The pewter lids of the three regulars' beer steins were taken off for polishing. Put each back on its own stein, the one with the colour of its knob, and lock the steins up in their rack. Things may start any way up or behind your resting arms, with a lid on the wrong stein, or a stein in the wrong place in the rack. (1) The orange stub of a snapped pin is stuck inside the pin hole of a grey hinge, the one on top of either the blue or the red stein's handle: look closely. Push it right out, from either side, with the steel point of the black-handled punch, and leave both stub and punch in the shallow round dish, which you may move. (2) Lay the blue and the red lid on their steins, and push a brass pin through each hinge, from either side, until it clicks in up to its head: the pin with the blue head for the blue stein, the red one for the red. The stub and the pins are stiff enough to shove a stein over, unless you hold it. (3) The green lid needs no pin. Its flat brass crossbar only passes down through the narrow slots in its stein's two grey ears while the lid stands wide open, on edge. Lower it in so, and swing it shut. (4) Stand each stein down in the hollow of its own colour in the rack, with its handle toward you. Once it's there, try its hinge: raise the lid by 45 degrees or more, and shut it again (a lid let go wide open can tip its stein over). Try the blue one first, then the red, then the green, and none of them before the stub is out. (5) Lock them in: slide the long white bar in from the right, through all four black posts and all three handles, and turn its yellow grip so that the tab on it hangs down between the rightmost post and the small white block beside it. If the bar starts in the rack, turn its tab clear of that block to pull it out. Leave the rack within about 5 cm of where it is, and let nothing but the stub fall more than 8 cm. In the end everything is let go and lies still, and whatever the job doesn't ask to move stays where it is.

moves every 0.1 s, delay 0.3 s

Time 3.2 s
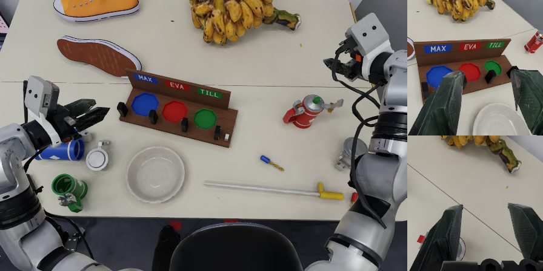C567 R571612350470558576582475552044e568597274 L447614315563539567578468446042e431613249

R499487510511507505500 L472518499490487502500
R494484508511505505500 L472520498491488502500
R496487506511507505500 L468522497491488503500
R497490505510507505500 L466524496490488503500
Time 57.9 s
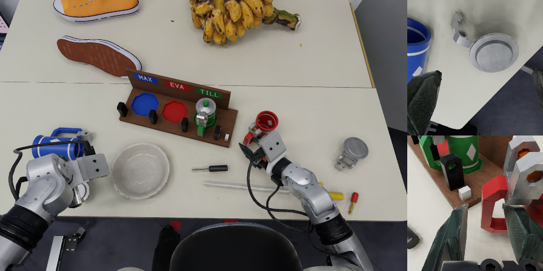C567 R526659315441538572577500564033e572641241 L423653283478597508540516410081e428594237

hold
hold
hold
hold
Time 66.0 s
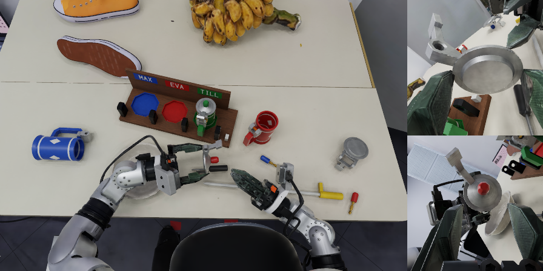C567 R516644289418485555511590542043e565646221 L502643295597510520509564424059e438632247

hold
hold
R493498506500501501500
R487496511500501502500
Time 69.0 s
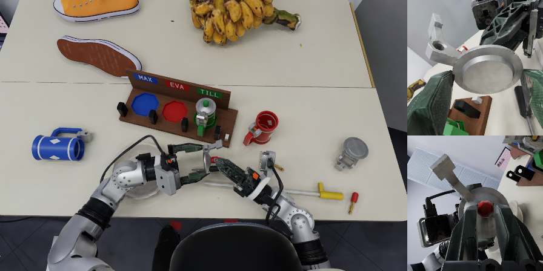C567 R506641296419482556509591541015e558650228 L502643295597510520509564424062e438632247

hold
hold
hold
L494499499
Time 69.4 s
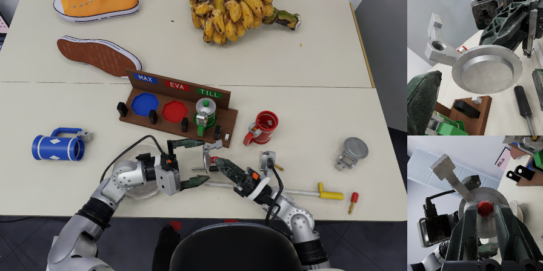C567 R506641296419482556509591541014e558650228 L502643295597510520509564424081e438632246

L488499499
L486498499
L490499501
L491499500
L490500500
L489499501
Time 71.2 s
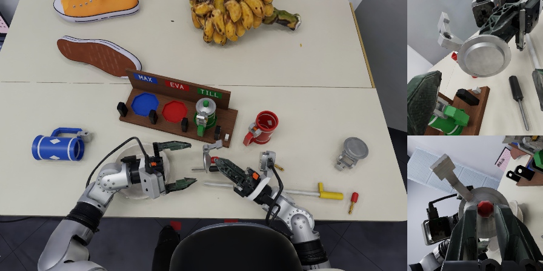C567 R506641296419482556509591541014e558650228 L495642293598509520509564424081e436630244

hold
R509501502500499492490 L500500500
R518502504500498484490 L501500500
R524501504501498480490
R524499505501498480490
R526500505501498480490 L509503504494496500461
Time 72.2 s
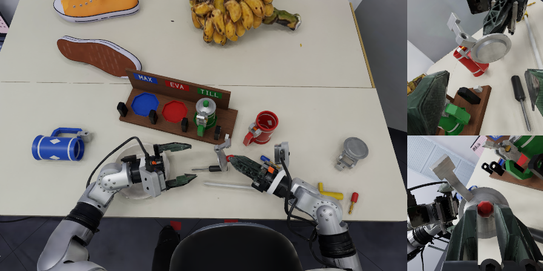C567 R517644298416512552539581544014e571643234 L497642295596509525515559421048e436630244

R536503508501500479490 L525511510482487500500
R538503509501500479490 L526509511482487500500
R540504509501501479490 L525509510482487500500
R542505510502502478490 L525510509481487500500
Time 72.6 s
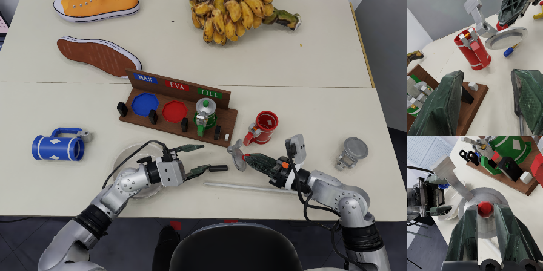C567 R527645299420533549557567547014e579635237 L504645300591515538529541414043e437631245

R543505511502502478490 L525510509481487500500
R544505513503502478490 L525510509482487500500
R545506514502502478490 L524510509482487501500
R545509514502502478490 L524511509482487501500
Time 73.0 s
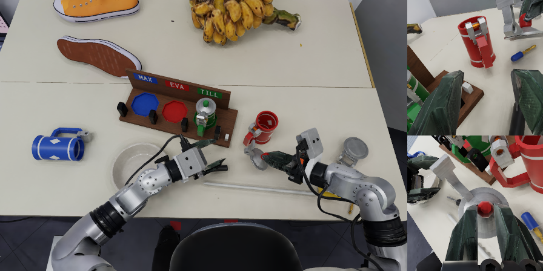C567 R537648301428550548570553549014e584628239 L512647304585522548543524413043e440633248

R546509515502502477490 L523511509482487501500
R546509517502502478490 L514507505488492501500
R543508518502502480490 L504504503495496502500
R535506515501503484490
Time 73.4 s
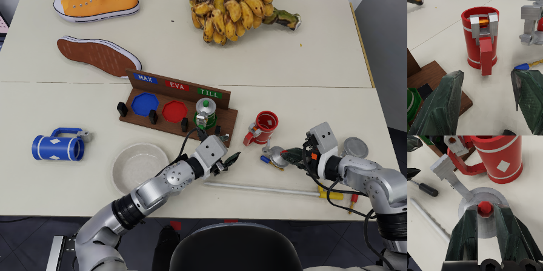C567 R551653304444568548581530551014e586620241 L522651308576534556559501419043e448637254

R529507512502503487490 L503497501
R525507510502503490490 L503496501
R523506510503503491490 L503496501
R520503511503503493490 L503497500
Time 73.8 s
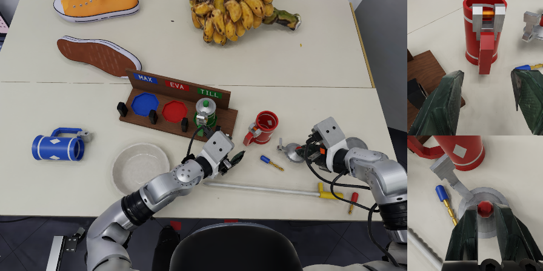C567 R561657308458577548584514552014e587617244 L522653309573538557562498422043e452638256

R516501510503503494490 L502498500
R513500509503503496490
R510500508503502498490
R510500508503503498490
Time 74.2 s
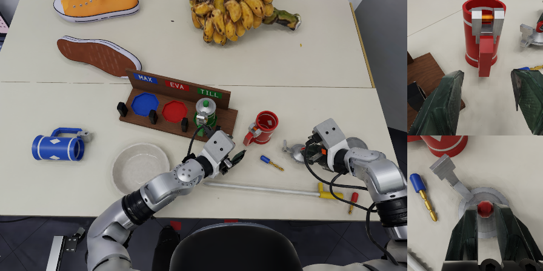C567 R565661309463580548585508552014e587617245 L522652309573537557562498422043e452638257

R509501508503503498490
R509500507503503498490
R510500505502503498490
R510499503501503499490
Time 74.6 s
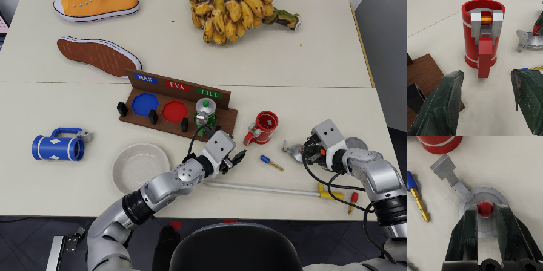C567 R565663310464580548585506552014e586618245 L523652309573537557562498422043e452638257

R510499502500504499526
R510499502500504498526
R510498503500504498520
R508495505502502499500
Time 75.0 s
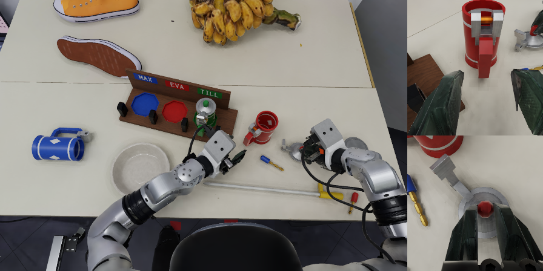C567 R565664310464579549585506553020e586619245 L523652309573537557562498422043e452638257

R506495504
R502495504
R501497502
R501498501
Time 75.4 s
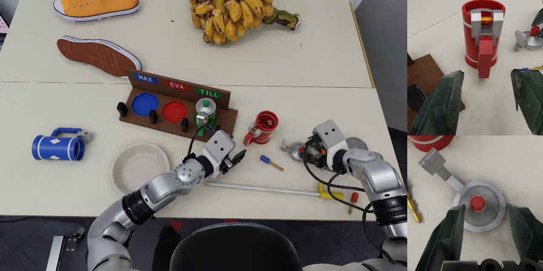C567 R567664311466580550586505550039e586619245 L523652309573537557562498422043e452638257

hold
hold
hold
hold
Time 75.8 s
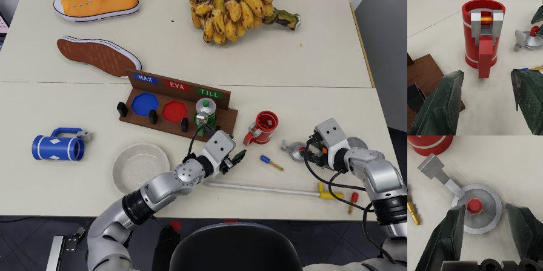C567 R567663311466579550586505550039e586619245 L523652309573537557562498422043e453638257

hold
L507503505
L513505509
L511507510500499499500
L507508509
L506507509
L507506508
L505505507
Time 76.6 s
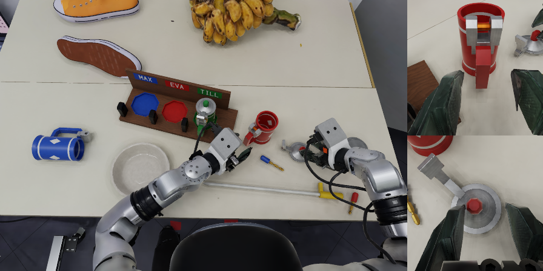C567 R567663311466579551586505550039e586619245 L526653312573536557562498422043e456638259

L504504505
L505504505
L506504506
L505504506
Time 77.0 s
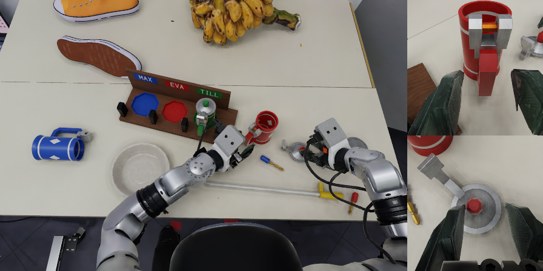C567 R567663311466579551586505550039e586619245 L529655314573536557562498422043e459638260

L502503504
L500502502
L500500501500500500460
L500500500500500500460
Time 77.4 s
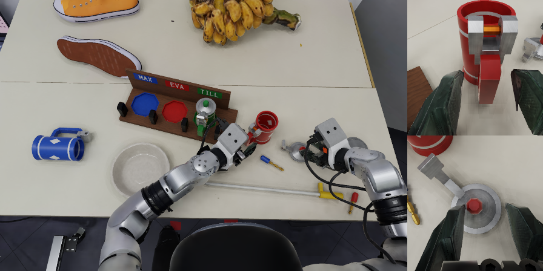C567 R567663311466579551586505550039e586619245 L531655316573536558562498422043e461638261

L500500500500500500472
L500500500500500500487
L500500500500500500487
L500500500499500500487
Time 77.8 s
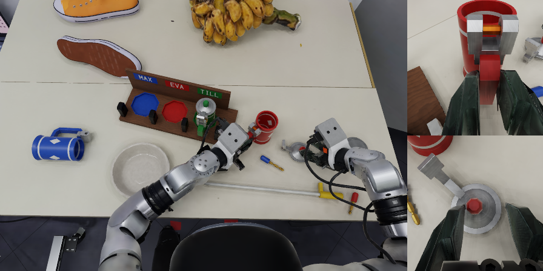C567 R567663311466579551586505550039e586619245 L531656316573536558562498422014e461638261

L500500500
L499501500
hold
L500500500
R501489494500499500500 L499486500
R502479487501497501500 L498471499
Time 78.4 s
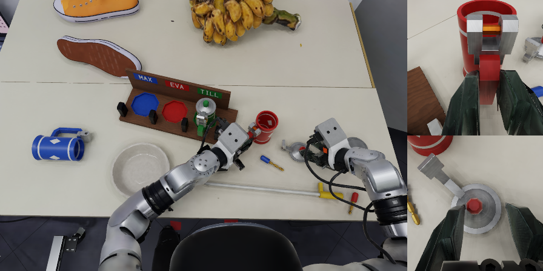C567 R567663311466579551586505550039e586618244 L531656316573537557562499422014e461638262

R489478487502492503500 L491463491497501500490
R476482493503487506500 L483463485496502500490
R471486498504486506500 L479468481494503501490
R473490497503486505500 L478469480494503500490
R474492497504486505500 L475470480495502500490
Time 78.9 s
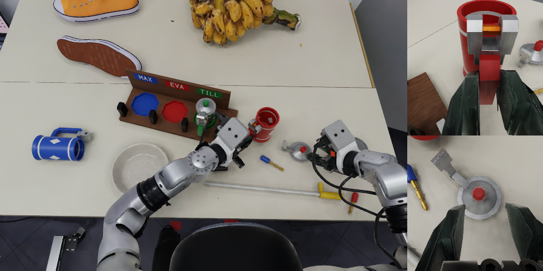C567 R566657307462578549582504556039e588615242 L527647314573541555562497421014e458635263

R474493496503486505500 L472472480495501500490
R482496497502490503500 L481479486497501500490
R481498497502491503500 L478484488499498499490
R478499497502489504500 L470487491501494499490
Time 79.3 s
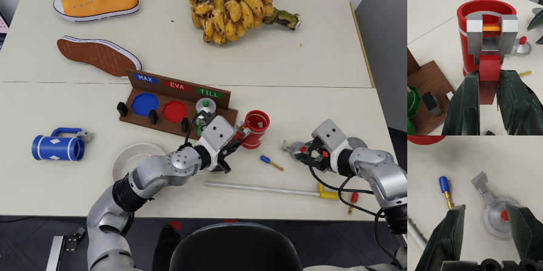C567 R558654306450574545572507569039e588614242 L518638307573546551560492421014e451631262

R474498496503487505500 L461487490501492499490
R481500497502490503500 L474488492501495498490
R481501496502490503500 L474491495503493498490
R478501496502488504500 L468495497504489498490
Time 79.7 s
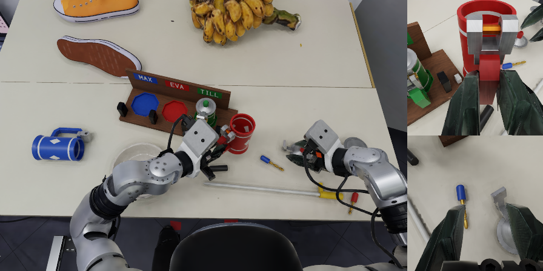C567 R551652305442570540563508577039e587615243 L508634302570547554564492424014e444629258

R474502495503486505500 L459497498505486498490e481506463
R481502496502490504500 L473493500505490497490e490506475
R481503496502490504500 L472494502506489498490
R477503496502489504500 L464500504506486500490
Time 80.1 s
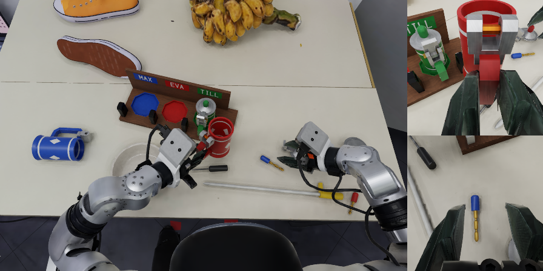C567 R545652304434567534552507585039e587617245 L497635299563547562572492431014e437629248

R475504496503487504500 L460504502506484500490
R474507495503486504500 L460504505508483500490
R473509495503485505500 L460506507508483500490
R475509495502486505500 L463507507507484501490
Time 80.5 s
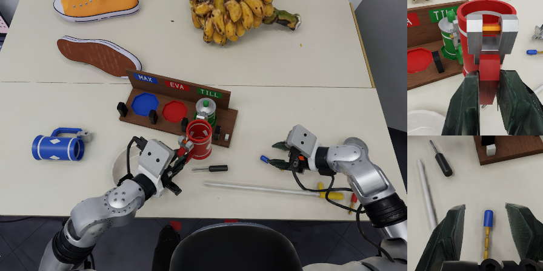C567 R538653302427563527540506591039e585620247 L486637298555544571581493442014e435632236

R476510495502487504500 L464508507506484501490
R476511495502487504500 L467510505505485501490
R477511495502488504500 L470511505504487501490e503499477
R482509496502490503500 L475509504503489502490e501497483
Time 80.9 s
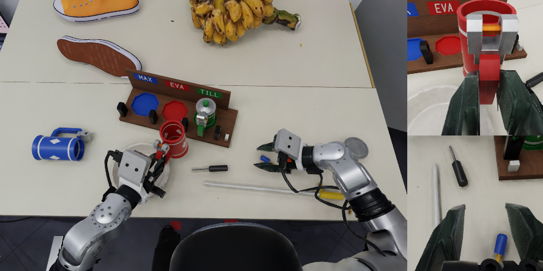C567 R530656301420558517524505597039e582624250 L474641298540540583591495458014e436635224

R484508496502491503500 L486505503502494501490
R484507496502492503500 L494502501501497501490
R485506496501493503500 L497501500
R487504497501493502500 L498502499
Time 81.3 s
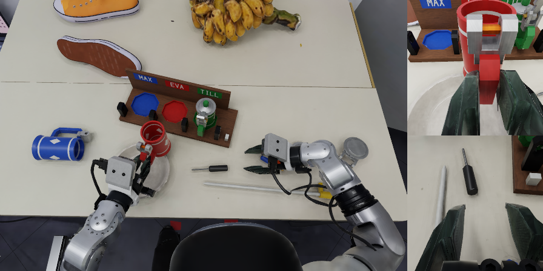C567 R525659300417555510514503599039e579628253 L466644299530537588595497469014e438635218

R488504497501494502500 L498502499
R488504497501494502500 L499502499
R488504497500494503500 Le495493497
R488503497501494503500 Le494492498
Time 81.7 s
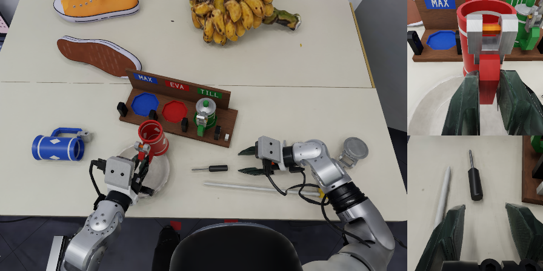C567 R521661299415553504506501600039e577630254 L465644299528537589596497471014e438635217

R490502497500496502500
R493500498
R494498498
R494498498
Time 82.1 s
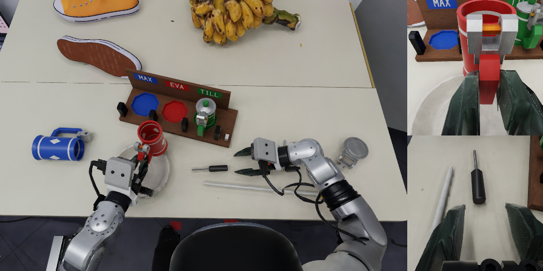C567 R519663299415552501501500600039e575631256 L465644299527537589596499471014e437634217

R494499498
R494499498
R495498498
R497499499
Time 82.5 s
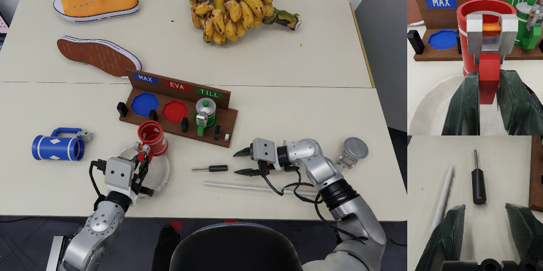C567 R518663299415552500500501600039e575631256 L465644299527537589596498471014e437634217

R497499499
hold
hold
hold
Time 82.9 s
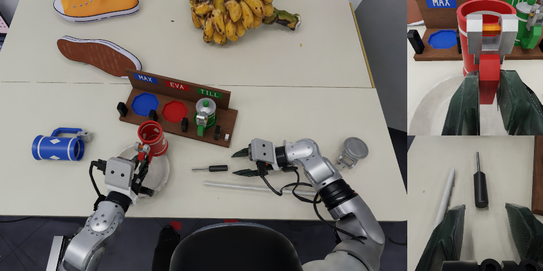C567 R517663298414552499499501600039e574632256 L465644299527537589596498471014e437633217

R493503499501499501500
R487506499
R488507500501498500500
R491508501
R493509501
R494508500
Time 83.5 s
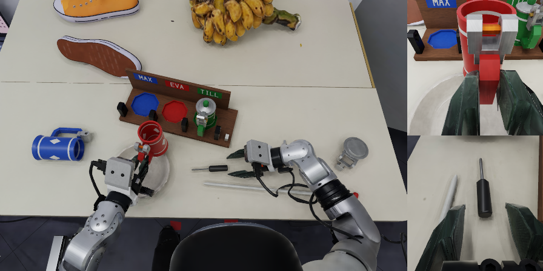C567 R513663297413550497497501600039e573633257 L465644299527537589596498471014e437633217

R496507501
R496506501
R495506501
R495507501
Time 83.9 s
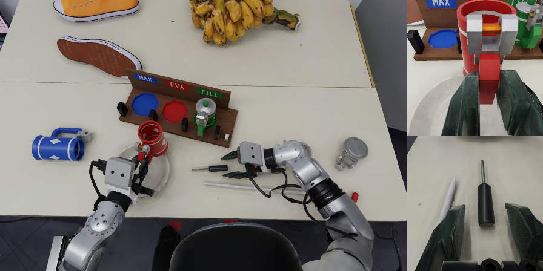C567 R511665297413550497496500600039e571634257 L465644299527537589596498471014e437633217

R496506501
R499505501
R501504501
R502503501500500499460
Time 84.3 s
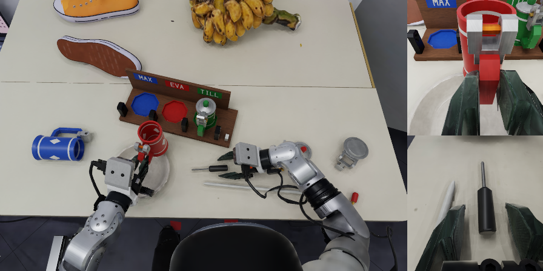C567 R508666297413550497497500600039e570635258 L465644299527537589596498471014e437633217

R501503501500500499460
R501502501500500499475
R501502500500500499485
R501501500500500499485
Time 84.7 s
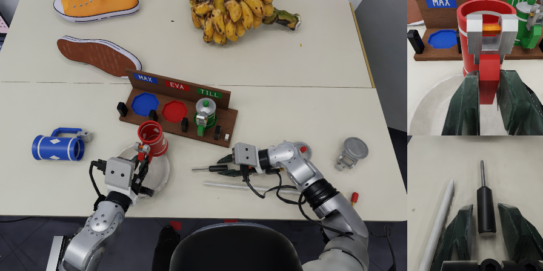C567 R508667297413550497497500600015e569635258 L465644299527537589596498471014e437633217

R500501500500500500485
hold
hold
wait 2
R500487499
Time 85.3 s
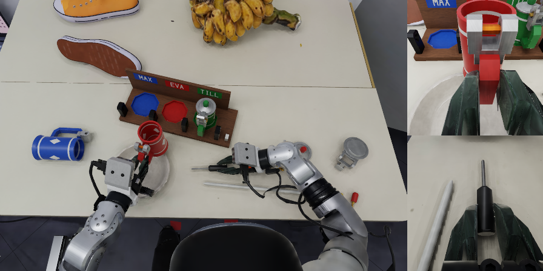C567 R508667297413550497497500600015e569635258 L465644299527537589596498471014e437633217

R499473499
R490458496500505500490
R479450494501510502490
R472447489500514502490
R470446488500516501490
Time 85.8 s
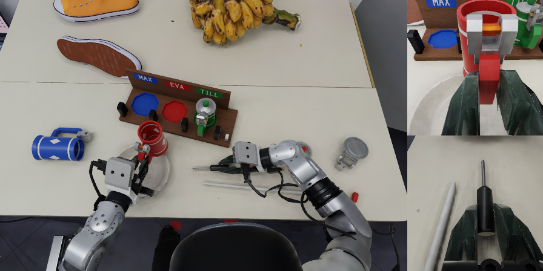C567 R508661297415552499499500600015e571633259 L465644299527537589596498471014e437633217

R469447487499517500490
R470450485499517499490
R480471490498511498490
R492493495498505496490
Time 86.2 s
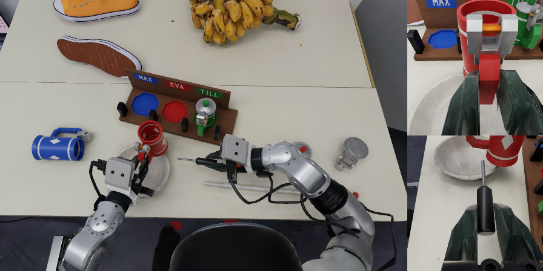C567 R497641295415550516519499598015e567632262 L465644299527537589596498471014e437633217

R499504504499504496490
R493500502
R492499502e500493506
R491499502e503491506
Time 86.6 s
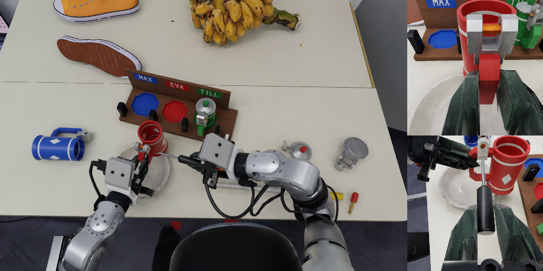C567 R491634292418551524528500596015e556633269 L465644299527537589596498471014e437633217

R489499499
R492499498
R496499499
R497498499
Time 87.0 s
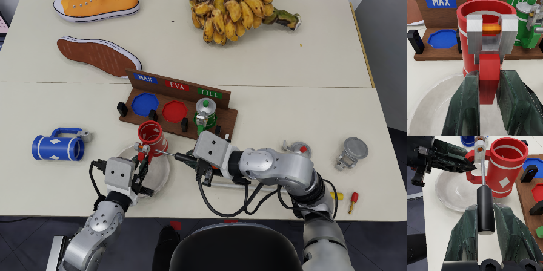C567 R488634293418552525529500596015e555632271 L465644299527537589596498471014e437633217

R498498499
R498498498
R498499498
R498499499
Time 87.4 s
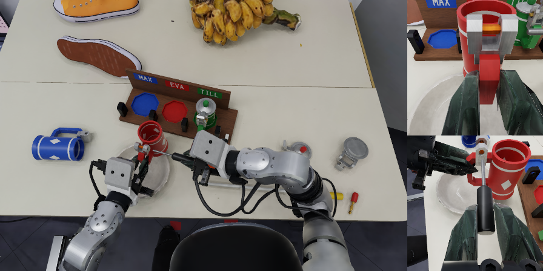C567 R488634293418552525529500596015e554631271 L465644299527537589596498471014e437633217

hold
hold
hold
hold
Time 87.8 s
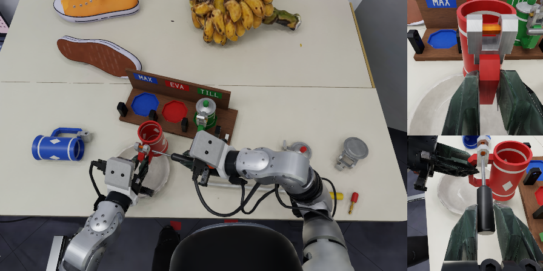C567 R487634293418552524528500596015e554631271 L465644299527537589596498471014e437633217

R497499501500501500490
R495499503
R497500503
R501501503
R498501502
R495500503
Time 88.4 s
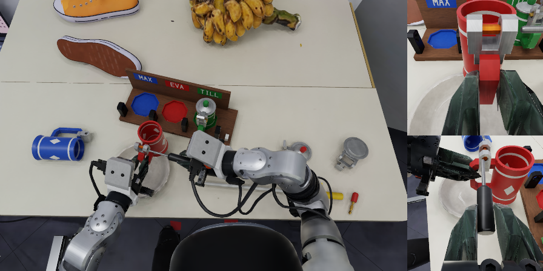C567 R486633293418552524528500596015e552631272 L465644299527537589596498471014e437633217

R495500504e504491505
R494500504e506490505
R492500502
R493501502
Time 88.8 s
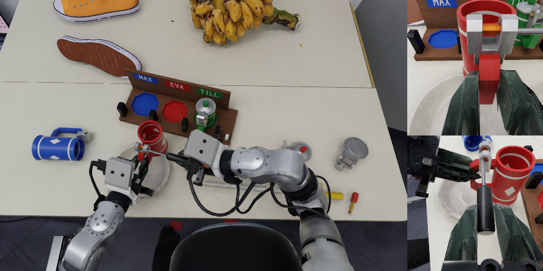C567 R484633294418552525529500596015e552630272 L465644299526537589596498472014e437633217

R496500501
Re503496502
Re503496502
hold
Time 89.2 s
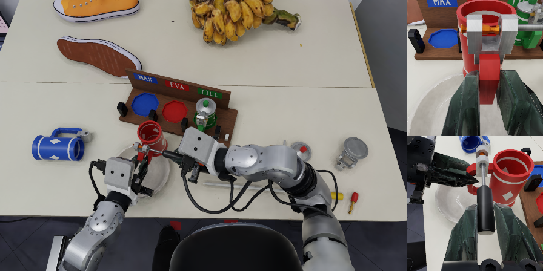C567 R482633295418552525529500596015e553628273 L465644299527537589596498472014e437633217

R504500499
R507500498
R509500497
R509500497
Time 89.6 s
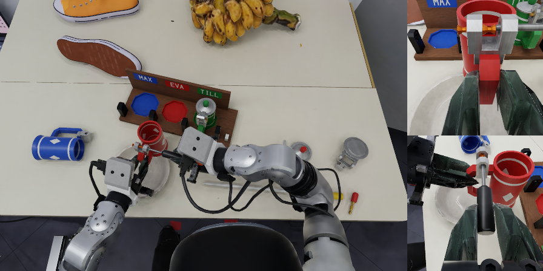C567 R482633295418552525529500596015e554628274 L465644299527537589596498471014e437633217

R509500497e515493498
R510500497e517491498
R506500497
R501498497
